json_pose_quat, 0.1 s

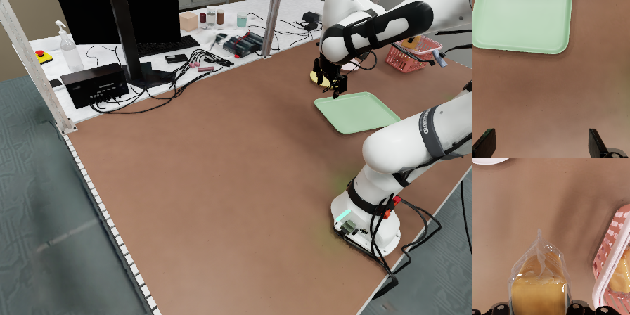R 418 -555 221, -6 3 -100, 21 -98 -4, 41. L 338 351 253, -7 -30 -95, -97 25 0, 89. Camera -44 1165 767, 47 -48 -75, -63 -77 10
{"right": {"position": [0.418, -0.555, 0.221], "rotation": [0.017, -0.994, -0.105, 0.028], "gripper": 0.041}, "left": {"position": [0.338, 0.351, 0.253], "rotation": [0.124, 0.606, -0.779, 0.098], "gripper": 0.089}}

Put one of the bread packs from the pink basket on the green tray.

{"right": {"position": [0.397, -0.469, 0.211], "rotation": [0.016, -0.995, -0.100, 0.010], "gripper": 0.042}, "left": {"rotation": [0.124, 0.606, -0.780, 0.099]}}
